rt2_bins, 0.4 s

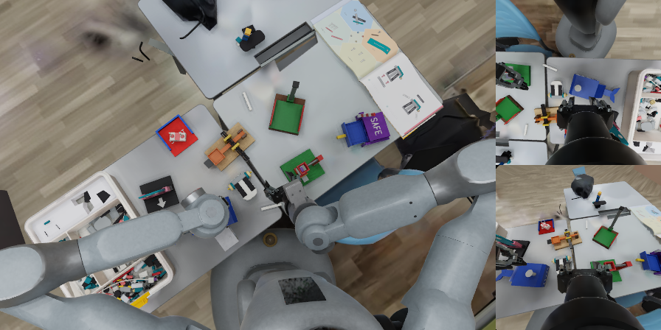R 360 -14 133, 51 17 -84, 32 -95 0, 66. L 284 182 136, 7 3 -100, -52 85 -1, 46. Camera 257 85 1165, 14 -2 -99, -10 -100 0

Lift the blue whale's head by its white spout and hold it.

0 128 128 128 128 128 128 89 123 117 128 125 137 127 139
